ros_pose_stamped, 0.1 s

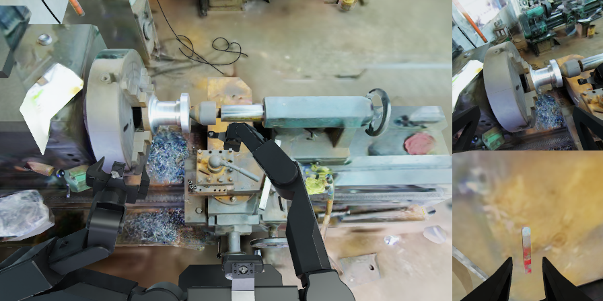R 628 -8 991, 23 3 -97, 96 -19 22, 32. L 344 298 1449, 94 -2 -33, -12 -95 -29, 100. Camera 35 51 2188, 42 -2 -91, -3 -100 1
right_pose: {position: {x: 0.6281, y: -0.0076, z: 0.9915}, orientation: {x: 0.765, y: 0.634, z: 0.096, w: 0.062}}
right_gripper: {position: 0.0319}
left_pose: {position: {x: 0.3441, y: 0.2985, z: 1.4488}, orientation: {x: -0.805, y: 0.137, z: -0.571, w: 0.084}}
left_gripper: {position: 0.0995}

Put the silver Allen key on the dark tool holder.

right_pose: {position: {x: 0.6224, y: -0.0123, z: 1.0056}, orientation: {x: 0.750, y: 0.651, z: 0.113, w: 0.023}}
right_gripper: {position: 0.0327}
left_pose: {position: {x: 0.3441, y: 0.2984, z: 1.4488}, orientation: {x: -0.805, y: 0.138, z: -0.571, w: 0.084}}
left_gripper: {position: 0.0992}
